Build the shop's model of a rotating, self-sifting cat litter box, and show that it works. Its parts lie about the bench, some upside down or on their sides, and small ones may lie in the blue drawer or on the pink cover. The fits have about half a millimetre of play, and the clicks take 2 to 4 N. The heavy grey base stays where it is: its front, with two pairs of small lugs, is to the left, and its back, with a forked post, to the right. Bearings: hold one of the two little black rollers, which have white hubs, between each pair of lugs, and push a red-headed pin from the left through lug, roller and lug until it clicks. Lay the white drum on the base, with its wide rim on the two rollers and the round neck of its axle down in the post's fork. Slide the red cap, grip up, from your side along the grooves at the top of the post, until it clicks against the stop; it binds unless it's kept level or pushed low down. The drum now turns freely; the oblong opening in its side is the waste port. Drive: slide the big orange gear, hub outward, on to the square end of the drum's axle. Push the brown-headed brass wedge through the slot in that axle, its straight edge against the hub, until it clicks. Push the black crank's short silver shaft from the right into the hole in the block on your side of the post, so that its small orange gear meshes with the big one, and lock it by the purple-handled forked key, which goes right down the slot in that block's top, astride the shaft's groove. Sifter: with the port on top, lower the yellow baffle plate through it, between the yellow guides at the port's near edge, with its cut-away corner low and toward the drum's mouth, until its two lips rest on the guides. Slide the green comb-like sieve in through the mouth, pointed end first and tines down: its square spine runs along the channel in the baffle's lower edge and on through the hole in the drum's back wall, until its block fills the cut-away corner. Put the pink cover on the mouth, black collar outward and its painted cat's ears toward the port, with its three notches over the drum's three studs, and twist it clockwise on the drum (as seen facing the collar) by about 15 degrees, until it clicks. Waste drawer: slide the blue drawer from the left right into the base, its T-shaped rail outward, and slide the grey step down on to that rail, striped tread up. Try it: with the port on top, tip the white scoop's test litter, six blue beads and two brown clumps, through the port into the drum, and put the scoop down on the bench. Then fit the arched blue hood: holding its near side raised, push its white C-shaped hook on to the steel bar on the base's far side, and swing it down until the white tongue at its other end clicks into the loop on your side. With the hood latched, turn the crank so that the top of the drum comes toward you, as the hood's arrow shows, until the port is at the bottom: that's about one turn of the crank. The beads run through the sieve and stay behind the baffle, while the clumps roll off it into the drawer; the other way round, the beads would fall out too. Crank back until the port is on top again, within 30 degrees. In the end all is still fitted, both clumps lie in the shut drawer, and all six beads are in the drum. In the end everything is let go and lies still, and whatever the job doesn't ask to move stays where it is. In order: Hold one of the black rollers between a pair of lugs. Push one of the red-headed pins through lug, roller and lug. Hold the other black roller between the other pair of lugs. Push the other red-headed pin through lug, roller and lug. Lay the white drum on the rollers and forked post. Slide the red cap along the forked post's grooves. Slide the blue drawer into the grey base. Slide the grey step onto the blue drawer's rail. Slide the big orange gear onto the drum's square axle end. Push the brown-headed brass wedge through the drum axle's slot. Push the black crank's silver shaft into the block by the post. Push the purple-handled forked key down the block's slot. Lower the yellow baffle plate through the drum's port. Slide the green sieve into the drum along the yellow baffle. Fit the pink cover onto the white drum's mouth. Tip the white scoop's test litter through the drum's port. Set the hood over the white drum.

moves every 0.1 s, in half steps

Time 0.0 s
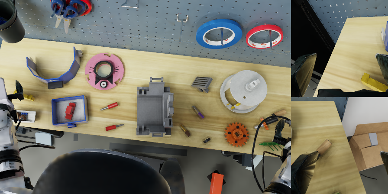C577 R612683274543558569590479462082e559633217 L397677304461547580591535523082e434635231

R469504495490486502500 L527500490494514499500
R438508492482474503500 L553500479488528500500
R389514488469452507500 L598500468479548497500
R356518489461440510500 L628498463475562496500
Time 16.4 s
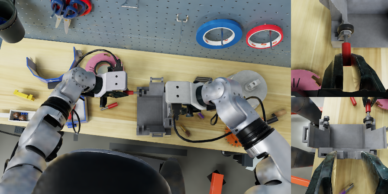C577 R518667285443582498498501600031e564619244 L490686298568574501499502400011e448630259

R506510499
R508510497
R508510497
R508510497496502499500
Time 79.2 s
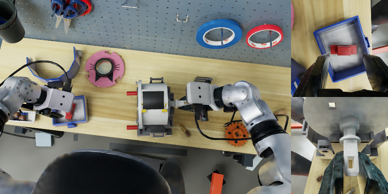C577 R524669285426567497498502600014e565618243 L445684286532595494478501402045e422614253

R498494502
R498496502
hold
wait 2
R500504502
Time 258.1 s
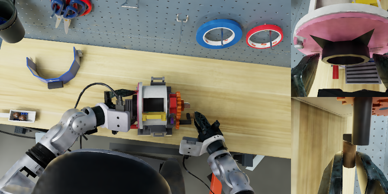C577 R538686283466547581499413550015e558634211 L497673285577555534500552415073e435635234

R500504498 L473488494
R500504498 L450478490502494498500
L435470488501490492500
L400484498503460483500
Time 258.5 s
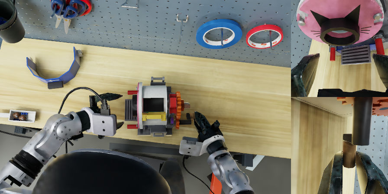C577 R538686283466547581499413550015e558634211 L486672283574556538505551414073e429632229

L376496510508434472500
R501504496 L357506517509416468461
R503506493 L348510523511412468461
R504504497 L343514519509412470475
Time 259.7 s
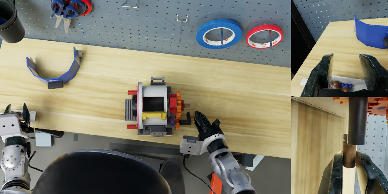C577 R538685283466549581499414551015e558633211 L406681290472531591595522522035e436636222

R503486508 L395528477490410463500
R503488506 L436522478485414458500
R503492506 L457518485483416456500
R503496504 L476514488482420454500
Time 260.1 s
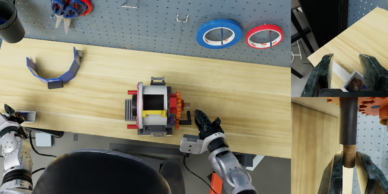C577 R538683284466548581499414551015e558633211 L393685286439548563573505568035e437637224

R502496502 L486514486480420453500
R503496504 L492512485480420453500
R502496502 L493512483480420453500
R502496502 L493512481483428458500
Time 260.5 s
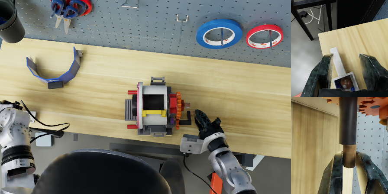C577 R538683284466548581499414551015e558633211 L392687286434571525534499594035e438638234

R502496502 L491512479484436464500
R502498502 L493510481486454474500
L495508485489470482500
L496504488494486491500
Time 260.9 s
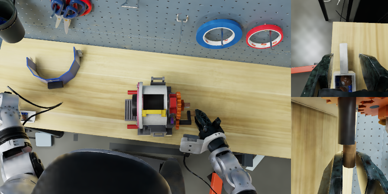C577 R538683284466548581499414551015e558633211 L391688283442581502507503600035e438635243

L497500496499494496500
L496496503
L497496505
L497496505
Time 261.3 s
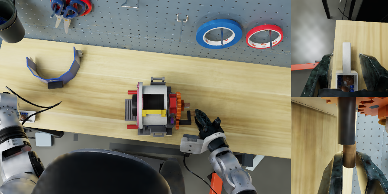C577 R538683284466548581499414551015e559633211 L391689282443582500505504600035e438635243

L497496505
L499496506
L499496506
L501498504
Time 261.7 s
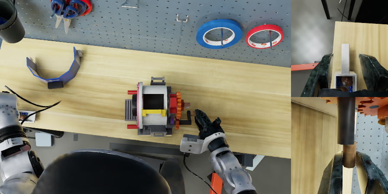C577 R538683284466548581499414551015e559633211 L391688282443582501505503600035e438635244

hold
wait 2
L496514501
L494524501498502500500
L493522497
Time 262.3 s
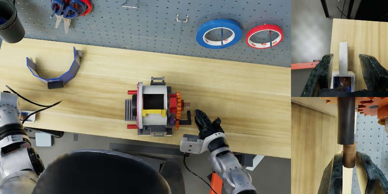C577 R538683284466548581499414551015e559633211 L391691283444583501505503600035e437634246

L493520493
L491518495
L491518497
L493518495
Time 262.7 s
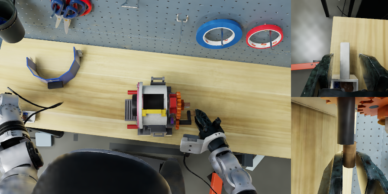C577 R538683284466548581499414551015e559633211 L390694283444583501505503600035e437633249

L495514495
L495514495
L493514497
L495512495
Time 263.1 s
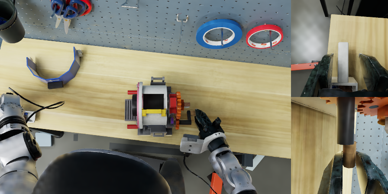C577 R538683284466548581499414551015e559633211 L390696283444583501505502600035e437630253

L496510488e500492510
L498506490
L498500498498502502465e501504494
L498498498500502502465e501506492
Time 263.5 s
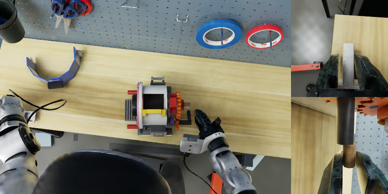C577 R538683284466548581499414551015e559633211 L389697282443582500505503600017e437629255

L500500502500502502480
L501498504500502500488e498500498
L501502496498500500488
L498500498500502502488
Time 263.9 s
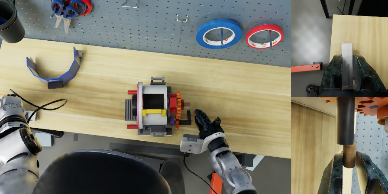C577 R538683284466548581499414551015e559633211 L389697282442582501507503600013e437629254

hold
hold
hold
hold
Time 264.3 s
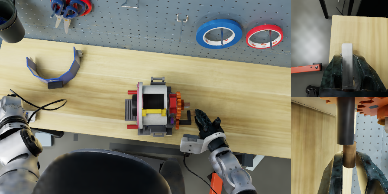C577 R538683284466548581499414551015e559633211 L389697283442582502507503600013e437630253

hold
hold
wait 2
L502492498
L504482499
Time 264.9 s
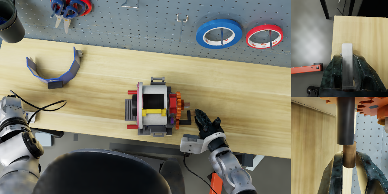C577 R538683284466548581499414551015e559633211 L389697281442581501507504600013e438631251

L505464507
L508450515504504499490
L518448523504528499490
L529452530504550499490
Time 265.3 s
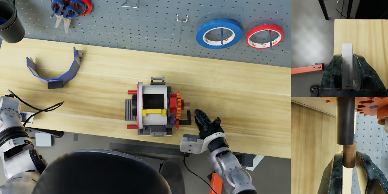C577 R538683284466548581499414550015e559633211 L391690282443582505515504599013e439636243

L538458536502566500490
L545462539504570499490
L547466539504572499490
L543464538504572499490
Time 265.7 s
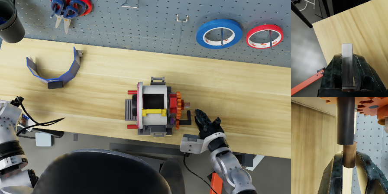C577 R538683284466548581499414551015e559633211 L398685287450582528554505584013e436637234

L544466535502572500490
L546468531502572500490
L551470528502572498490
L553470528502570498490
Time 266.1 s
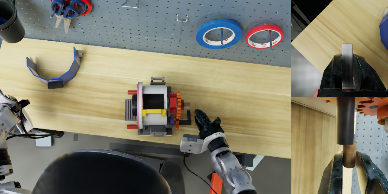C577 R538683284466548581499414550015e559633211 L406679292467582547585505552013e429632229

L561468527502570498490
L565466524502570500490
L581462523502568500490
L593458521502564500490
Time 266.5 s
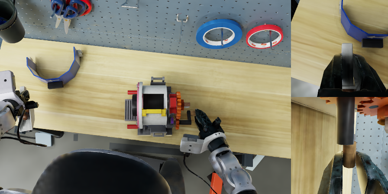C577 R538683284466548581499414550015e559633211 L419674297491582557599503512013e423627229

L603458520504558499490
L608456517504552499490
L612454518504548499490
L614454516504548499490
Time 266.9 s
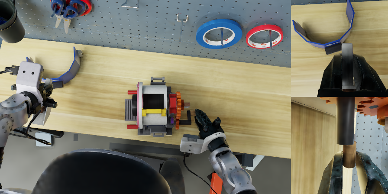C577 R538683284466548581499414550015e559633211 L440666300511581558598503478013e422625234

L612456514502548500490
L609458513502548500490
L608458507502552500490
L608458503502556500490
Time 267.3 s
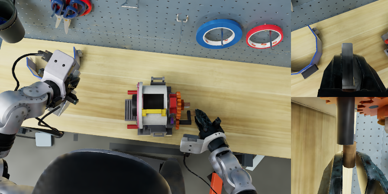C577 R538683284466548581499414550015e559633211 L460658303529579554585504448013e425624245

L609456500502562498490
L609458498500564498490
L605458499502564498490
L601460500502562500490
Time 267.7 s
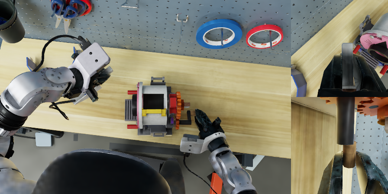C577 R538683284466548581499414550015e559633211 L482650302551578537557502418013e429618258

L603464499502558500490
L607466499502552498490
L610476492501538496490
L608482493503528495490
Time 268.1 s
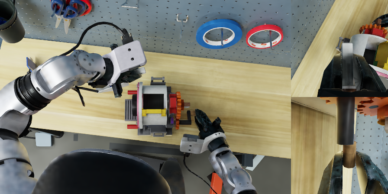C577 R538683284466548581499414550015e559633211 L503645299561577519528502404013e440614269

L610488490503514493490
L608492493503504495490
L612494488503498493490
L608494493505496495490
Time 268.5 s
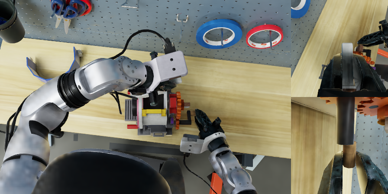C577 R538683284466548581499414550015e559633211 L524646293565575514520500402013e456616272

L599492496505494495490
L587492500505494495490
L561490504503494495490
L544490507503496495490
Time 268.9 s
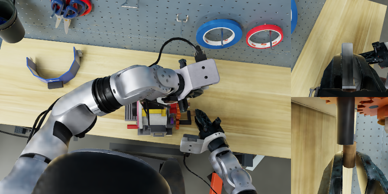C577 R538683284466548581499414550015e559633211 L537647291565574515521501402013e468617271

L522486511503496495490
L514484510503498495490
L510482509503498495490
L510482509503498495490
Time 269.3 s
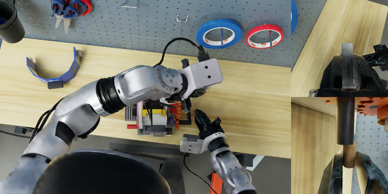C577 R538683284466548581499414550015e559633211 L538647291565574515522501402013e470617271

L510482509503498495490
L510482509503500495490
L507484507
L505490505
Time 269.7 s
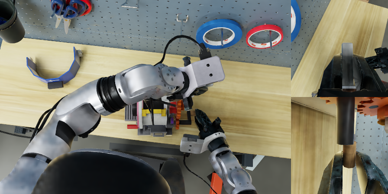C577 R538683284466548581499414550015e559633211 L539646292566573517523502403013e470616271

L500496502
L500496502
hold
hold
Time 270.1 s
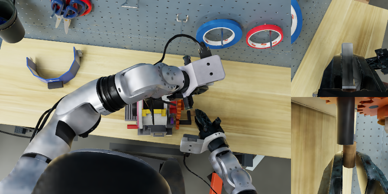C577 R538683284466548581499414550015e559633211 L539645293566573517523502403013e470616271

hold
hold
L499496496503500483490
L499492494505502467490
L497488494509502456490
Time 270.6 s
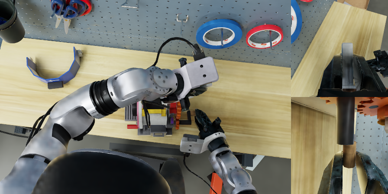C577 R538683284466548581499414550015e559633211 L539645292574565518523501403013e466620269

L497480494512504451490
L497478492513504455490
L496478490511504458490
L496480490510504464490
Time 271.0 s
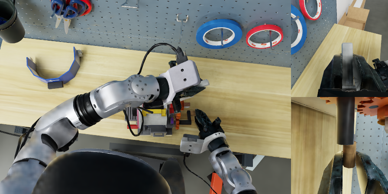C577 R538683284466548581499414550015e559633211 L537643292588542521523500403013e457627264

L492482491509502468490
L493484493510502472490
L490486491508502474490
L491488493506502477490
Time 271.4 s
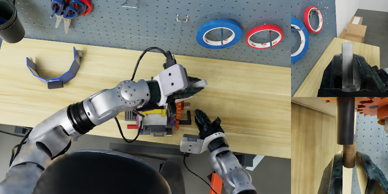C577 R538683284466548581499414550015e559633211 L536640291594526522523501403013e453631260

L489494496503502481490
L491494495503500483490
L489496496503500483490
L489496496503500483490
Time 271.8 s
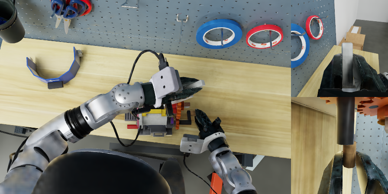C577 R538683284466548581499414550015e559633211 L534638291596515522522501403013e451633257

L487496496503500483490
L487494496503500483490
L485494494503500481490
L487496496502500486490
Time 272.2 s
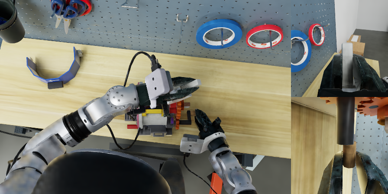C577 R538683284466548581499414550015e559633211 L532636291597504523523501403013e450634255

L489496494502500486490
L489496492502500486490
L489498494502500488490
L489496494502500486490
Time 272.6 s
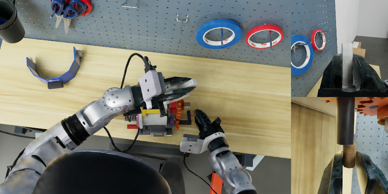C577 R538683284466548581499414550015e559633211 L530635291597496523523502403013e449635252

L489496492501500484490
L489498492500500486490
L495500493501502492490
L499502494
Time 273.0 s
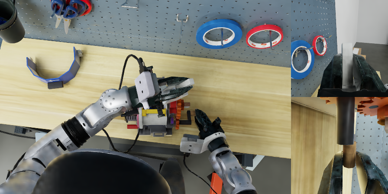C577 R538683284466548581499414550015e559633211 L529633290597488523524502403013e449636251

L499506494
L501504494
L501504494
L501506494
L501506494
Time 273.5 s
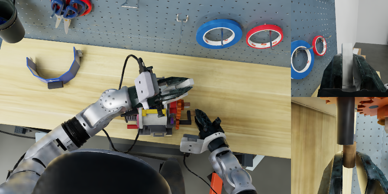C577 R538683284466548581499414550015e559633211 L529633290597488523523502403013e449636251

L501504494
L501504496
hold
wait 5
L508496501498500511490
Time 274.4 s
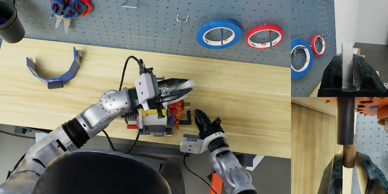C577 R538683284466548581499414550015e559633211 L529634290597489522523501403013e449636251

L514492502495500521490
L521488503492500536490
L521490507489500544490
L509496505486500553490
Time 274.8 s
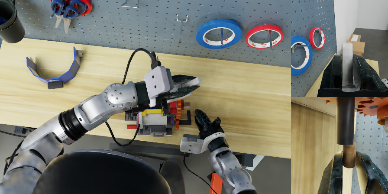C577 R538683284466548581499414550015e559633211 L533632291597511522522503402013e448632257

L492502503487498555490
L433504497493498546490
L382500495500500535490
L355494491504502526490
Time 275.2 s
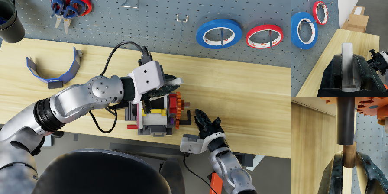C577 R538683284466548581499414550015e559633211 L518635291589539522522506403013e438624260

L360484484505504519490
L366496485507506519490
L370510487507508521490
L401552490506514525490
